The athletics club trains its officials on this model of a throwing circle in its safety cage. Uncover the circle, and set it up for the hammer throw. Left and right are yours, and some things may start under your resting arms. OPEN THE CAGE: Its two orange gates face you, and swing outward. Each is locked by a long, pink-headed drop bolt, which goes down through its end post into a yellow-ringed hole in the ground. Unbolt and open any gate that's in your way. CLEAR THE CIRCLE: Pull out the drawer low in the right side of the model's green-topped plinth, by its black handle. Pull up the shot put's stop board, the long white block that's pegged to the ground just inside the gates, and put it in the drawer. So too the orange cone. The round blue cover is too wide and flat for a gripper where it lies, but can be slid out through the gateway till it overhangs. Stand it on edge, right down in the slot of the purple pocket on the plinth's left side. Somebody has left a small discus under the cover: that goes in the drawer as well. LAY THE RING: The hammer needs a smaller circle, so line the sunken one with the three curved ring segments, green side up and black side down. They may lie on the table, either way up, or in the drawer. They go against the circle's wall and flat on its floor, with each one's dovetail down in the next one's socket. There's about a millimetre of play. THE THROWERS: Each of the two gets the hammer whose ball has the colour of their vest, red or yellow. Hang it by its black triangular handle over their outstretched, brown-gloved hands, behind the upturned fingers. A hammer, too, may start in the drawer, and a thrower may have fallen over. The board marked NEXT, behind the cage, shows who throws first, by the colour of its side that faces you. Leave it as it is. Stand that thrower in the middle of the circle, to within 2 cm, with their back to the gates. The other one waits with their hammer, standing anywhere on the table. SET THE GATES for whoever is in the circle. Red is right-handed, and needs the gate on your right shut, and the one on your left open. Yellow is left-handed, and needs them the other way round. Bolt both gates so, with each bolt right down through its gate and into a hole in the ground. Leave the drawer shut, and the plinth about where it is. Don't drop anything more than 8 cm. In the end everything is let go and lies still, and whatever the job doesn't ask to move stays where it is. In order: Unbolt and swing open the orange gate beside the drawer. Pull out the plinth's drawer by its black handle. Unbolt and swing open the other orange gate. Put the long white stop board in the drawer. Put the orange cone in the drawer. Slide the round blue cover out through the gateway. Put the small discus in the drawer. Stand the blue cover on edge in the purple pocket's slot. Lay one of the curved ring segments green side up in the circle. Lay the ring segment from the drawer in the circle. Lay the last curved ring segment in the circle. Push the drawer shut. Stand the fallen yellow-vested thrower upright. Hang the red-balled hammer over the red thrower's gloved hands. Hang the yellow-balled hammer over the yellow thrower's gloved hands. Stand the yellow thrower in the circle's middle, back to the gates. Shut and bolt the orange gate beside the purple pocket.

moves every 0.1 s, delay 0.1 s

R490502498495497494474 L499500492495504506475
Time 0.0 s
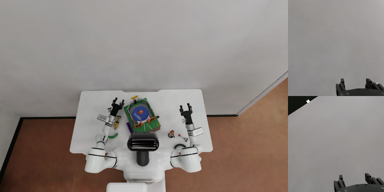C561 R571781389475454585590522538059e568777296 L445797409536481592591483461059e420776293

R479504496491493489474 L497499484491507511474
R477507494490494486484 L490499480490507515484
R477507494489493485500 L491501480489508515500
R477507494489493485500 L492500480490508515500
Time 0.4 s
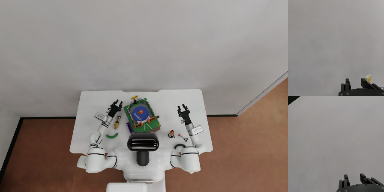C561 R562783387461469587589513544034e562779286 L445796403546499589588489454034e408771283

R477507494490493486500 L492500480490508516500
R476507494490493486500e510495472 L493500480490509516500
R477506494490493486500e517493471 L493500481490509516500
R478507493489493486500 L493500481490509515500
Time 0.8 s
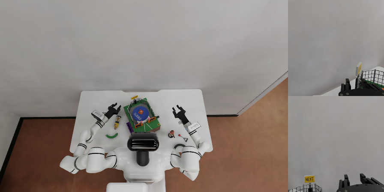C561 R552785385448492585585503553033e563779276 L443796395555522581583498444034e390756280

R478507494490493485500 L494498481490509515500
R478506494490493485500 L493498481490509516500
R478506494490492485500e533488490 L494497482491510516500
R478506494490492485500e540486495 L493497482491509515500
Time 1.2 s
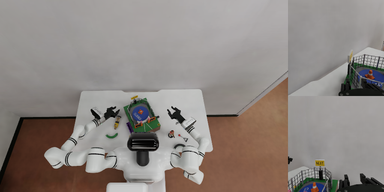C561 R542787383439516578578497562033e569776271 L441797386557546568575504434034e377733286

R478507493490492485500 L493497482490509515500
R477505495491491485500 L493497482490509515500
R476504496491491485500 L493495484491510515500
R476504495492491485500 L494495484491510515500
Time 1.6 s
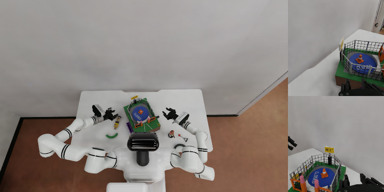C561 R534790381437537568571494570033e582772273 L439797379554564554567506426034e375711296

R475504494492491485500 L495494485491510515500
R475504494491491485500 L496494484491510515500
R476503495491490485500 L496494485492511514500
R477503496491490485500 L497494485492511514500
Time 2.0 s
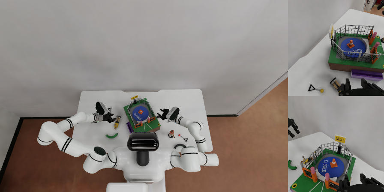C561 R523793378441562551560492579033e590767293 L436797369544584533554505416034e383691307

R476504495491490485500 L496495484491510514500
R476504495491491486500 L497495484491511514500e511492512
R477504495491491486500 L496496484490511514500e508499513
R479503496492491487500 L497499490494507508500
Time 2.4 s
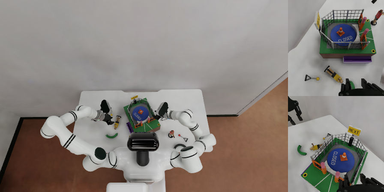C561 R514795375450580534549494587033e587760318 L434795362529595514542501409034e389684312

R482502496493493489500 L501499497499503502500
R485502496494495491500
R491501497496496495500 Le494508497
R493500498497497496500 Le492510497
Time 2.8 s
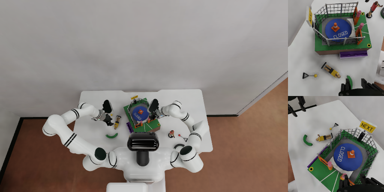C561 R507796374459589521540496592033e578752333 L434795360525596511538500407034e390684314

R493501498497497496500 L498502498
R491501498497497496500
R493502498497498496500 L501499502
R493501498497497496500
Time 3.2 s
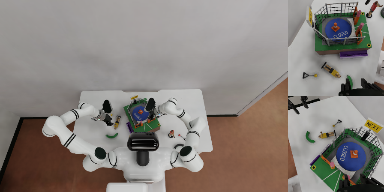C561 R505797373464592516537498593033e574748338 L434795360525596510538500407034e388686313

R493501497497497496500 Le494509498
R493500498497498497500 Le494509498
R496500498 L499501498
hold
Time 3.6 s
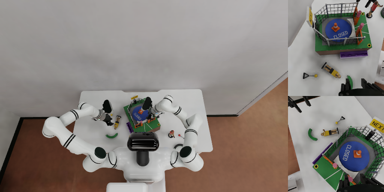C561 R502797373467594511535501594033e569746341 L434795360525596510538500407034e387688313

L501499502
hold
hold
hold
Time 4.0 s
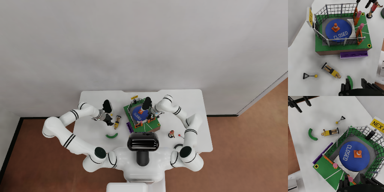C561 R502797373468594511534501594033e569745341 L434795360525596510538500407034e387688313

hold
hold
R501512500
R503524500
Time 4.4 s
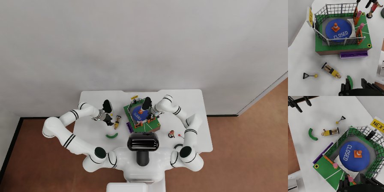C561 R502798372468594511534500594033e569746340 L434795360525596510538500407034e387689313

R505530499
R504529499
R502526499
R502524500
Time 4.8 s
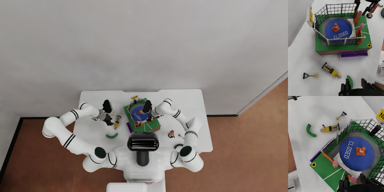C561 R503808372468594511533500594033e570751337 L434795360525596510538500407034e387689313

R501514500500501500474
R502505500500501500474
R501501501500500500485
R501501500500500500494
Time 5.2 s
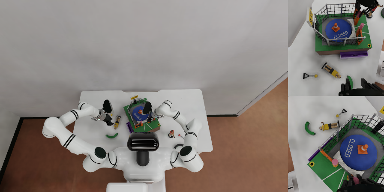C561 R503813372468594511533500594014e570754335 L434795360525596510538500407034e387689313

R501501500500501500494
R501501500500501500494
R501492500
R501483500
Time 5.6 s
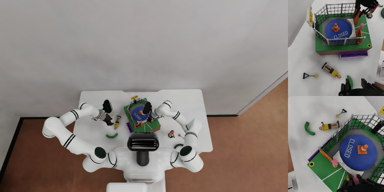C561 R503813372468594512533500594014e570754335 L434795360525596510538500407034e387689313

R506485493
R511494485
R518500483
R520501486
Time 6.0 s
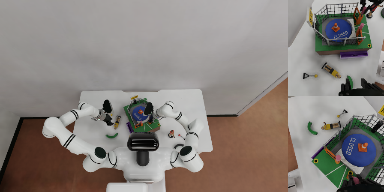C561 R506809368468594511533500594014e574753334 L434795360525596510538500407034e387689313

R523500491
R524499494
R525500499
R523500503
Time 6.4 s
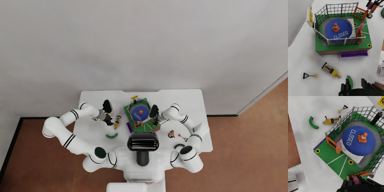C561 R515809364468594511533500594014e581754329 L434795360525596510538500407034e387689313

R515499503
R511499505
R511499506
R512500507
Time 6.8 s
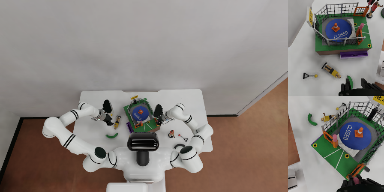C561 R521809365468594511533500594014e585754327 L434795360525596510538500407034e387689313

R507500504
R503500502
hold
R500502501
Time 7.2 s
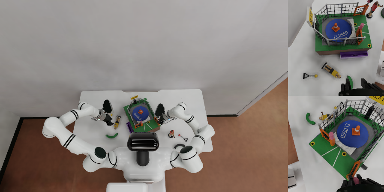C561 R524809366468594511533500594014e586754326 L434795360525596510538500407034e387689313

R500505501
R500507501
R500507501
R500506500
